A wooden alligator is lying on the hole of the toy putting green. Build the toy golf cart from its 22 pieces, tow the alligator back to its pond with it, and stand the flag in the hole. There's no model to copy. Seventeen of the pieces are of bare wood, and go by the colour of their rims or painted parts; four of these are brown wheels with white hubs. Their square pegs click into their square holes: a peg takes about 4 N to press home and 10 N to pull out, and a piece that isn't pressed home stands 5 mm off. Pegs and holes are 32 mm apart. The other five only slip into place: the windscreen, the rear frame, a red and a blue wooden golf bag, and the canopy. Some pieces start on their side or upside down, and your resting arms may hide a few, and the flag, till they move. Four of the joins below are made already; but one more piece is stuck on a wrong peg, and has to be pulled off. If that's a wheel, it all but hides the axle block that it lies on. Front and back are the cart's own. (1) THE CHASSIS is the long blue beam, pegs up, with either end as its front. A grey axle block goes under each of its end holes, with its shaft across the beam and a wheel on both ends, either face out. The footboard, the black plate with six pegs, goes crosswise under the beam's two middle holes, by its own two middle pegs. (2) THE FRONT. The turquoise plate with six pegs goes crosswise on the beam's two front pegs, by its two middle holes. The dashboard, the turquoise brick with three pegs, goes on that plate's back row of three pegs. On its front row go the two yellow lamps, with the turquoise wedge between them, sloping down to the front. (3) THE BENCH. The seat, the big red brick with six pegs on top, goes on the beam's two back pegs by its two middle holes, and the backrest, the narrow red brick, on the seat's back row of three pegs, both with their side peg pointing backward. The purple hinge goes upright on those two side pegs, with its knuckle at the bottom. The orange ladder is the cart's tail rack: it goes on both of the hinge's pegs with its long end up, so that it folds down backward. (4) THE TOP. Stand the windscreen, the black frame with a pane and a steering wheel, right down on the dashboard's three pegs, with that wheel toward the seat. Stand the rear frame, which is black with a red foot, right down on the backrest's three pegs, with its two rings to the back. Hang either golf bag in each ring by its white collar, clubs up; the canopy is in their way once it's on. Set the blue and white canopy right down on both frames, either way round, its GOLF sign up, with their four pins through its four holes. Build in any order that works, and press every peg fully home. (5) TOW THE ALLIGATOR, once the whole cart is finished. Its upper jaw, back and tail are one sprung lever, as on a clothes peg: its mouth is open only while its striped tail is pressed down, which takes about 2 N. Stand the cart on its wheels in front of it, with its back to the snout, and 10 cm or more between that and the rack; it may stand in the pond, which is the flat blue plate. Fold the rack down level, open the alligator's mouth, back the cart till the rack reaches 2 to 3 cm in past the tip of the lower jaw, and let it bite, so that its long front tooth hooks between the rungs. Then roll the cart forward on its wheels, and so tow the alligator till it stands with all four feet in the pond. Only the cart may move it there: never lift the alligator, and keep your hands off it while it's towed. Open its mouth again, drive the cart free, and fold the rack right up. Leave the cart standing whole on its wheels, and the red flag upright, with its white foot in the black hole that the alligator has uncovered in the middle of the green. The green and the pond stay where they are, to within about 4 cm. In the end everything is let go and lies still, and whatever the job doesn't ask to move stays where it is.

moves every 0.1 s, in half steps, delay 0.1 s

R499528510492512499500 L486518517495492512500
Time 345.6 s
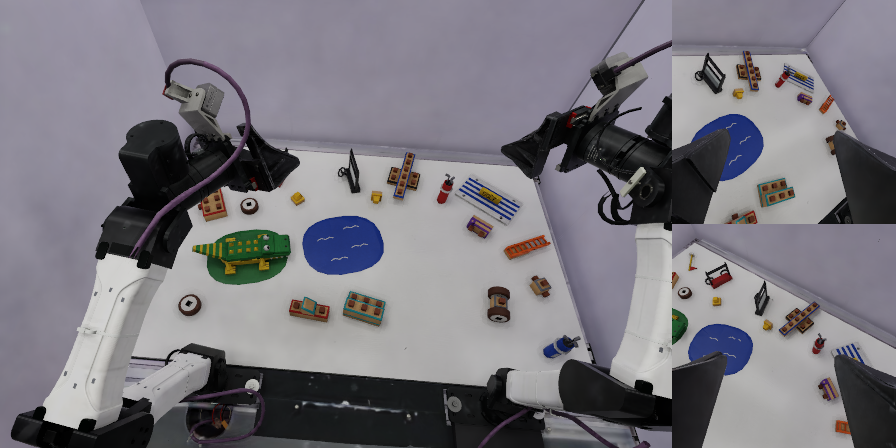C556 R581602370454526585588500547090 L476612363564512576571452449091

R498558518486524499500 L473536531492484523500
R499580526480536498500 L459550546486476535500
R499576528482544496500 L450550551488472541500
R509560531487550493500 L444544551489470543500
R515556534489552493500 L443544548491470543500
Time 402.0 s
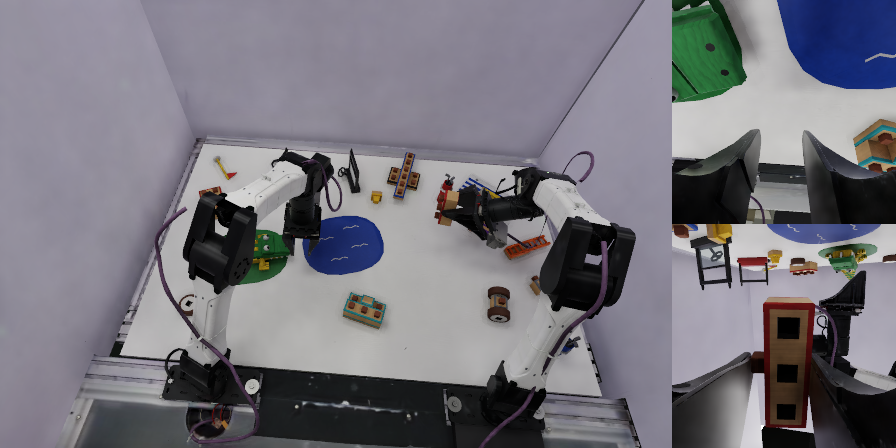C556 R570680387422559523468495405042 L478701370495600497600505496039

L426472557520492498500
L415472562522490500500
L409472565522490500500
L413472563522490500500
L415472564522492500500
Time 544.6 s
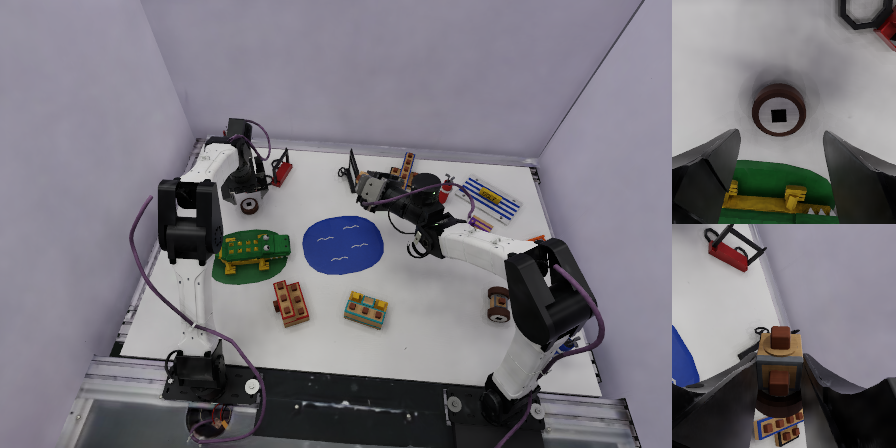C556 R519667402427514567533422552031 L439708417490593536597500525074

R501504494555482474490
R501508494553482473490
R503508494553484473490
R503506492555484476490
R503506492555486476490
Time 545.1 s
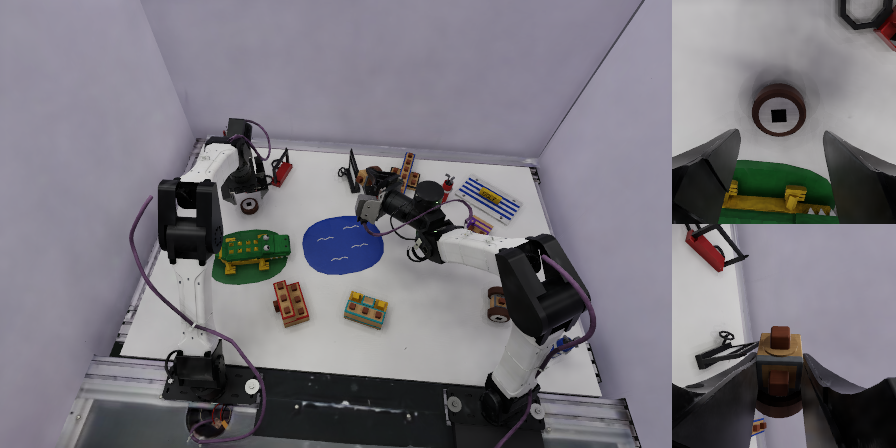C556 R519666402423506563516406529031 L439708417490593536597500525074

R503508490555486476490
R503506490555486474490
R505504488542490482490
R505506488527492489490
R503508486515494493490
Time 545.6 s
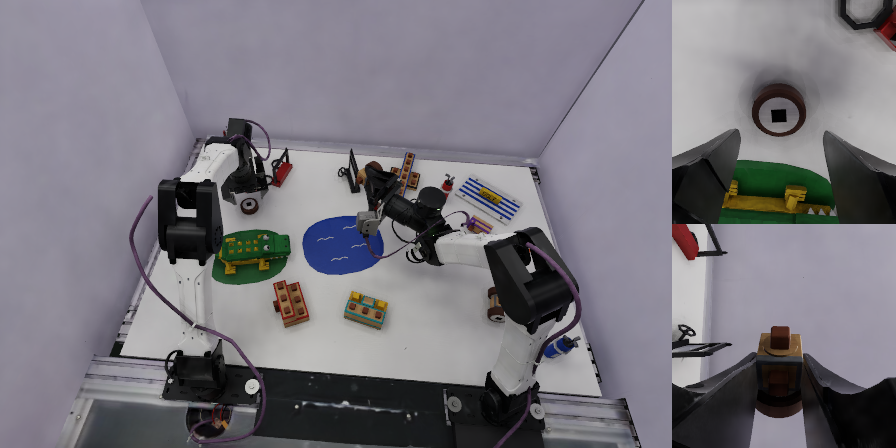C556 R519666402420500560503400504031 L439708417490593536597500525074

R503512488508496497490
R505518488
R507520491
R505520492
R504514496
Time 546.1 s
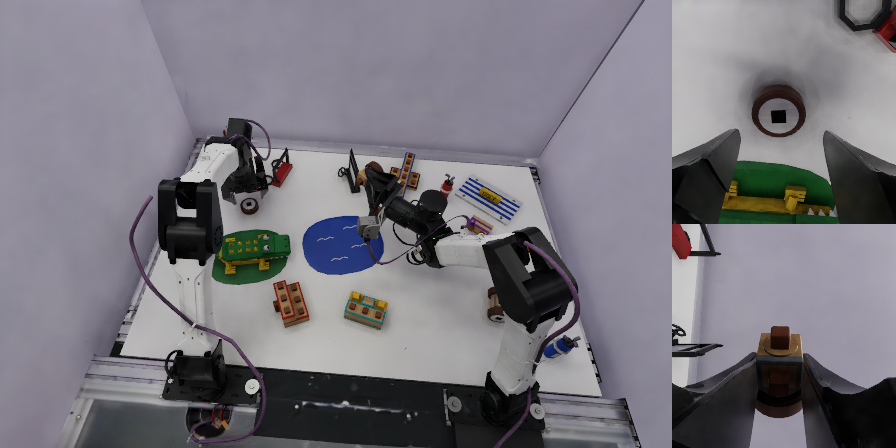C556 R519667401419499558502400500031 L439708417490593536597500525074

R502504498
hold
hold
hold
hold
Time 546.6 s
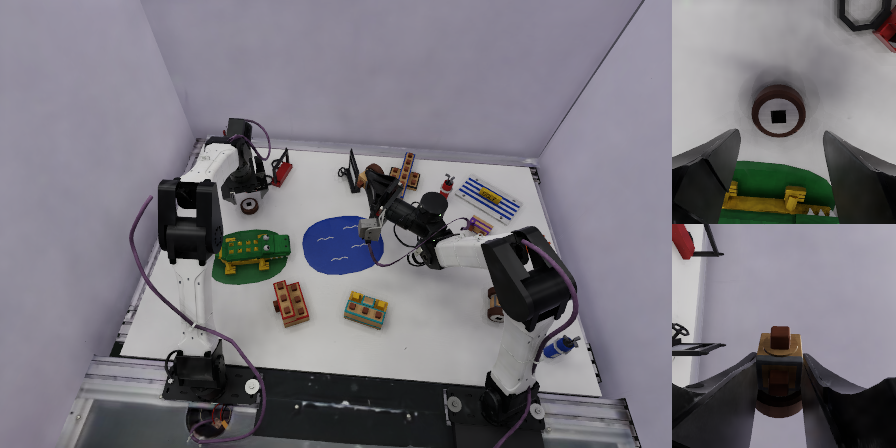C556 R519667401418498558502400499031 L439708417490593536597500525074

hold
L498516500500496500500
L496528500500492500500
L496538500500490500500
L496536498498490500500
L496536498498492500500
L496536498498492502500
L494540495496494502500
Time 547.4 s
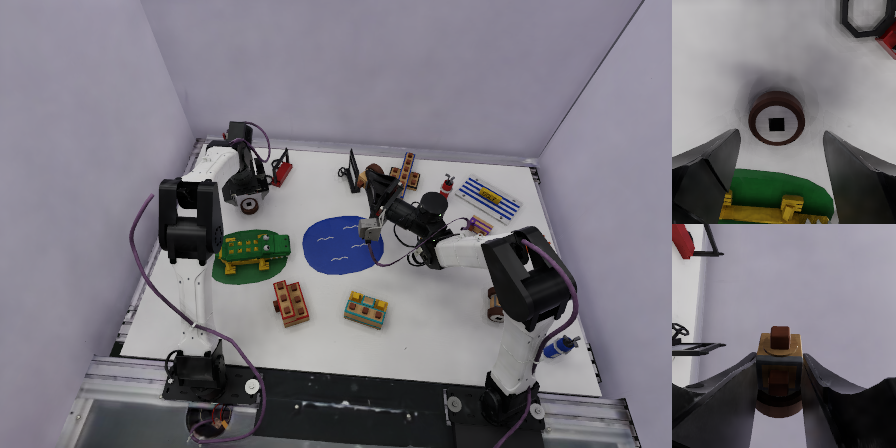C556 R519667401418498558502400499031 L439710417490592538596499528074

L494542495496494502500
L494540495496496502500
L497540494
L497532494
L496526496
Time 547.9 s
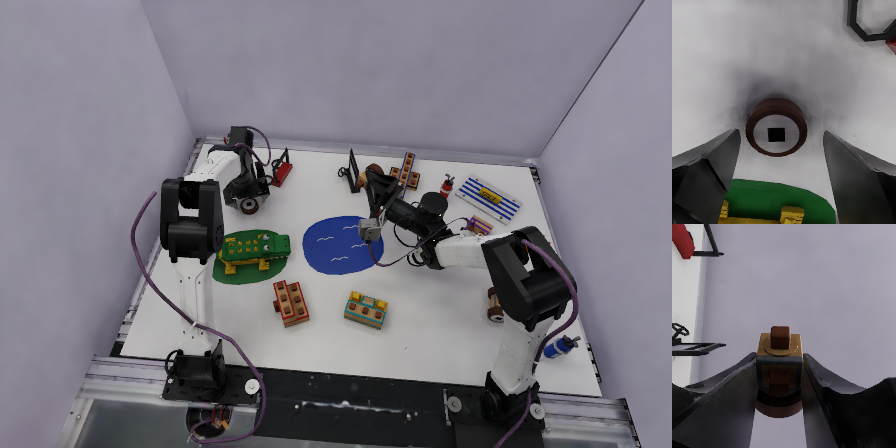C556 R519667401418498558502400499031 L439714418490592537596499528074

L495522493
L495520493
L495520493496496502500
L497520492496496502500
L497520492496496502500
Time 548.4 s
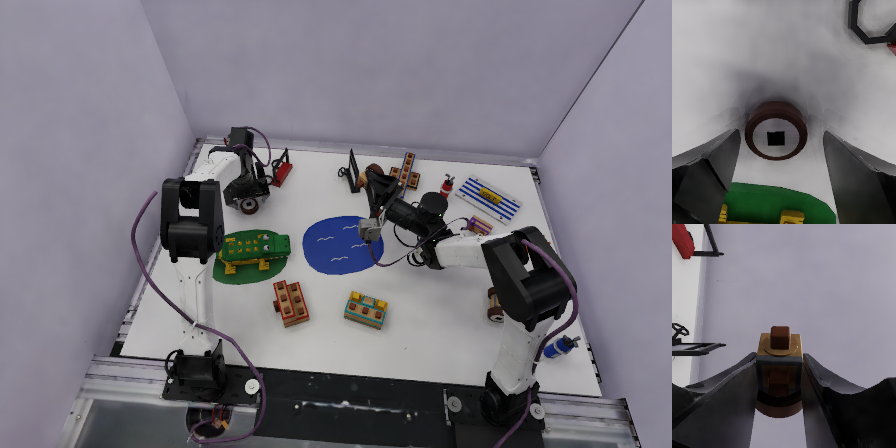C556 R519667401418498558502400499031 L439715418489592537596500529074

L497514494
L498506498
hold
hold
hold
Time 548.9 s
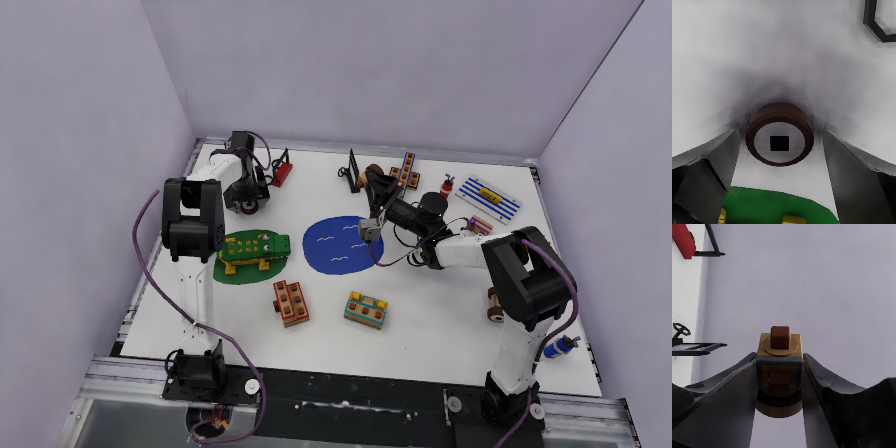C556 R519668401418499558501400500031 L439718417488593536595501530074

R500498500500506500490 L500498500500500500460
R500498500500512500490 L500498500500500500460
R500498500500512500490 L500498500500500500460
R502492502502510500490 L500498500500500500460
R498486500504506500490 L508468497503500494460
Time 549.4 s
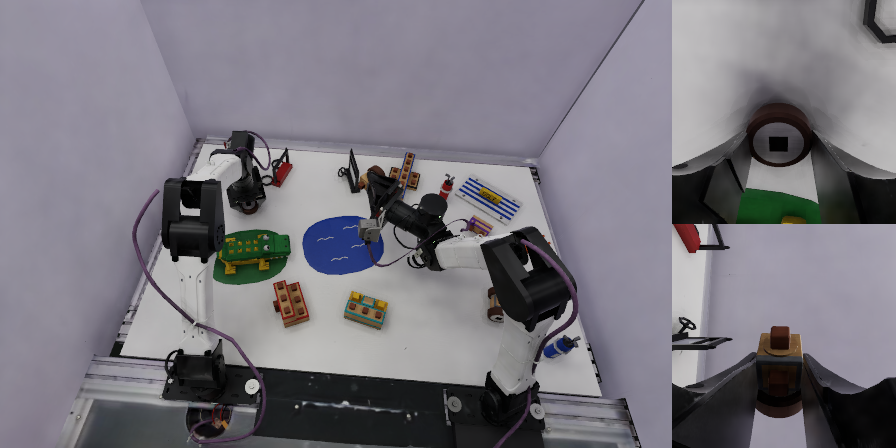C556 R520669401421500561501400502031 L439718417488593536595501530051

R496484498 L515440493505500490460
R496484498 L515440493505500490490
R496484498 L538428486512498479490
R496484498 L558416480519496468490
R496484498 L577412474527492457490
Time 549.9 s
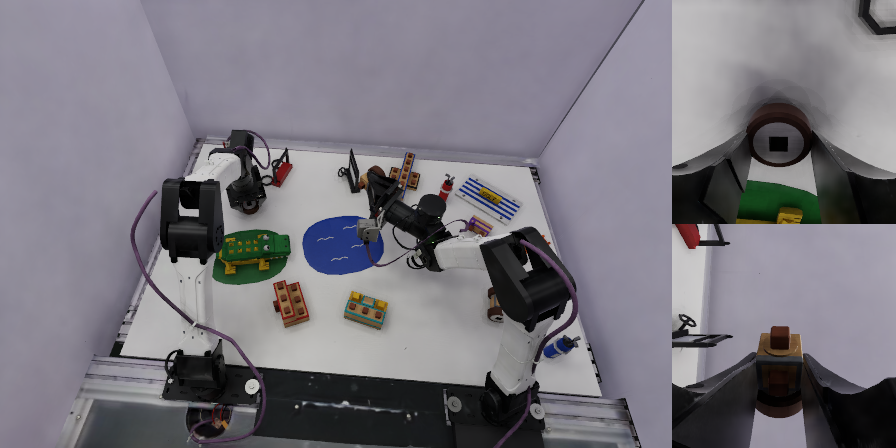C556 R520669401422500562500400501031 L441715413492593535594496533051

R498486498 L588406485533492451490
R500486498 L599406494538492448490
R500486498 L603408497540494446490
R502490498 L603410497540492444490
R500496500 L601408496540492444490
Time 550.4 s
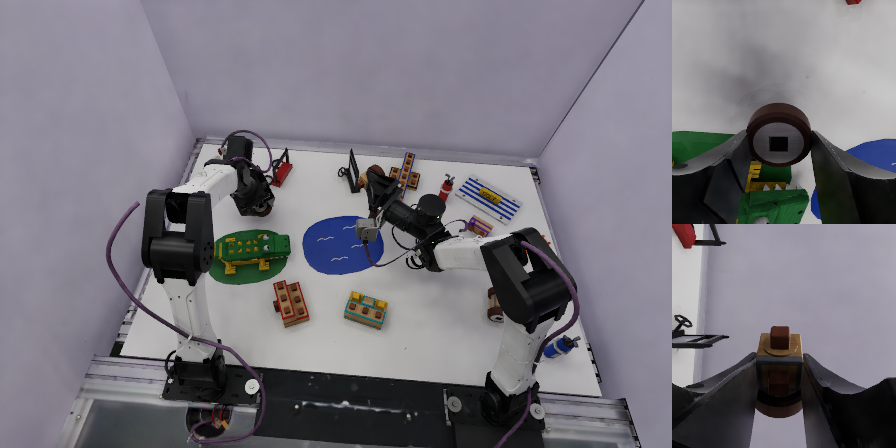C556 R520668401422499562501400500031 L454706406511587548587468537051

L600404500540492444490
L600402500542494444490
L601400498542494442490
L599398496542494442490
L599394496542494442490
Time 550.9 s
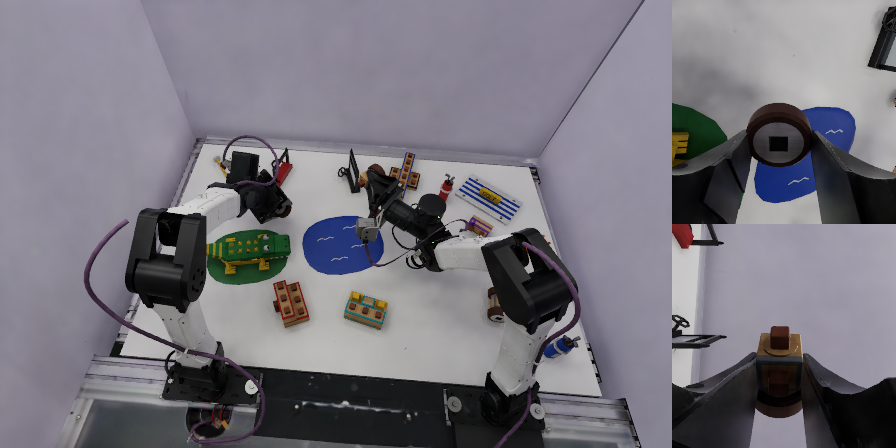C556 R520667401422499562501400500031 L469698401529572562571440537051

L599390498544494442490
L597388496544492442490
L595388494544492442490
L591386493544492442490
L587382495546490442490
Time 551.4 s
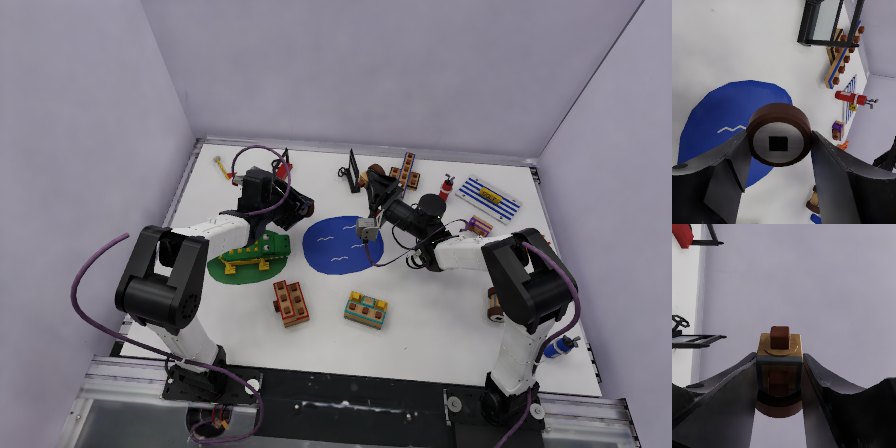C556 R520667401422499562501400500031 L486691396543551574549417529051

L583378495546488442490
L579376492546486442490
L554388500539490454490
L546392501537490456490
L540404500534490459490
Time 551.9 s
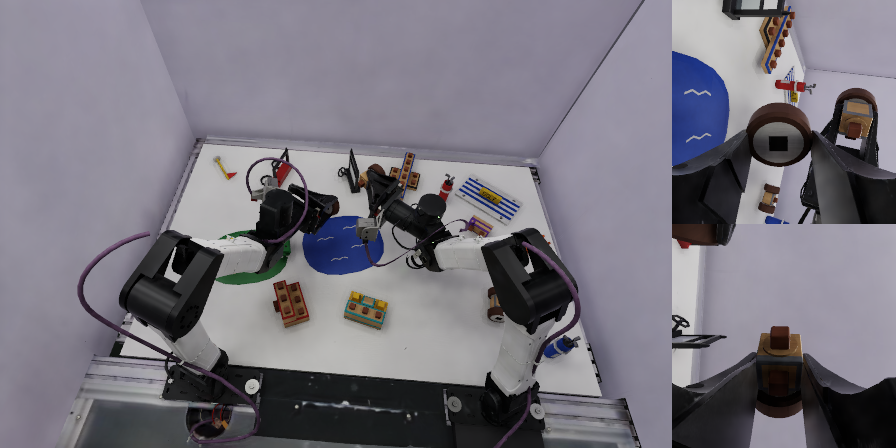C556 R520667401422499562501400500031 L500680392549527583524404516051

L541418494530490463490
L535438492523494472490
L530450501518496478490
L521454510518494482490
L525460511516496484490
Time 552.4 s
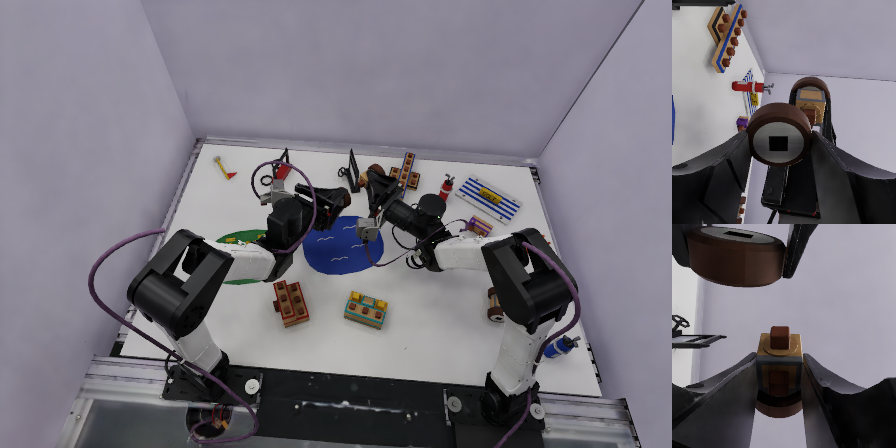C556 R520667401422499562501400500031 L505674392547512587510401508051

L529460509516498486490
L529452509516500486490
L527444511518500486490
L527442513518500486490
L529442511518500486490
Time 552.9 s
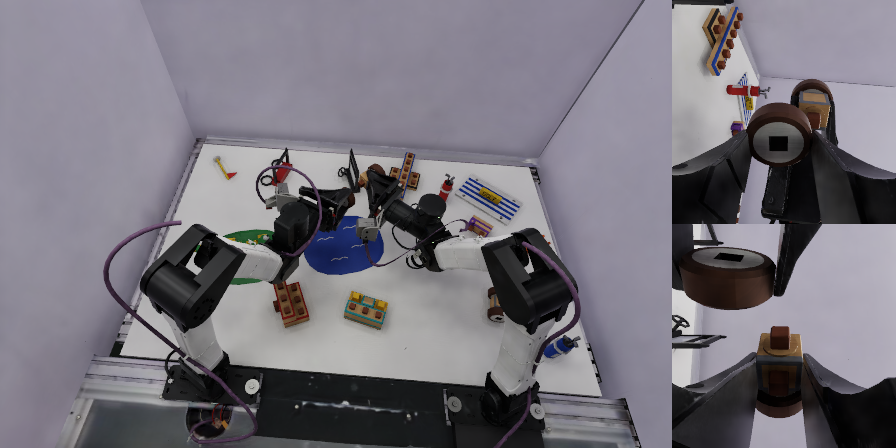C556 R520667401422499562501400499031 L509674392546509588507400507051

L525448509515502488490
L519452508515502490490
L513454507513502491490
L511454507513502491490
L512454505513502491490
